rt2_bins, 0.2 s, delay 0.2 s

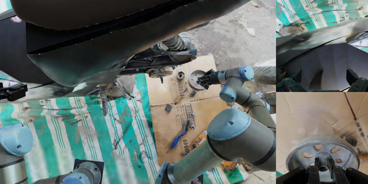R 620 -329 96, 8 45 -89, -93 35 10, 23. L 377 488 568, 49 -2 -87, 0 100 -2, 88. Camera 270 24 1219, 20 2 -98, 11 -99 0

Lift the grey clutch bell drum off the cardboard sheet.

0 110 138 141 137 154 127 255 128 128 128 128 128 128 0
